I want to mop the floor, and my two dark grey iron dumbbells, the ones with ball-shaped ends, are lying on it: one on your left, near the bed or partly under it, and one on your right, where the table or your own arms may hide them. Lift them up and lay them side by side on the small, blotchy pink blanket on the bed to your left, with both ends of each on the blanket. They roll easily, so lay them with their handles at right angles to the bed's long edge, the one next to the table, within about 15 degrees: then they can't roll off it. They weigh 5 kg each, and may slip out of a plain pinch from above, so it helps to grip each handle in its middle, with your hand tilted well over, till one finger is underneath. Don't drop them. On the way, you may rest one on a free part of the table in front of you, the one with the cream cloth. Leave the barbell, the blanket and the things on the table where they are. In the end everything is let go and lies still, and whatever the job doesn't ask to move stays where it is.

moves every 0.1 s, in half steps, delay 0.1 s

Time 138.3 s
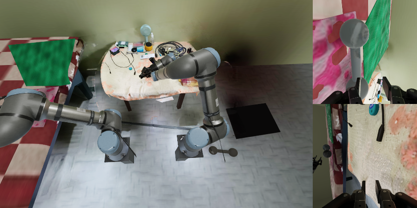C561 R466731443415547476546588512028 L249700370522545587499411546045

R655428396500522502540
R671434387500524502540
R680448380500526502540
R687460379499528504534
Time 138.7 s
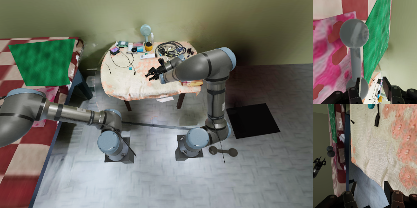C561 R483722432413547483546588508060 L249700370522545587499411546045

R689474377499530504520
R693484378499530504510
R692498380499532504506
R694508382500534502500
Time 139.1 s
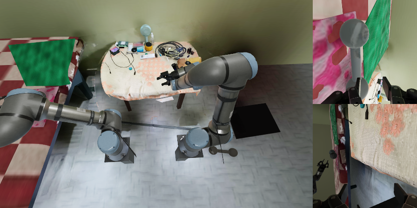C561 R503719419411546492546589502085 L249700370522545587499411546045

R694520384498536502500
R694528384497536504500
R691540386497538504500
R689548386497538504500
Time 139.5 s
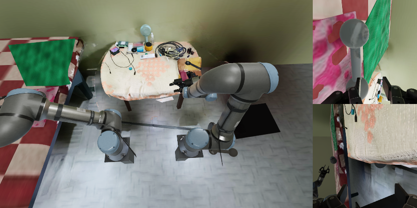C561 R530721404411545506545589494087 L249700370522545587499411546045

R687560387499540504500
R685568387499540504500
R681576388499542504500
R679584388499542504500
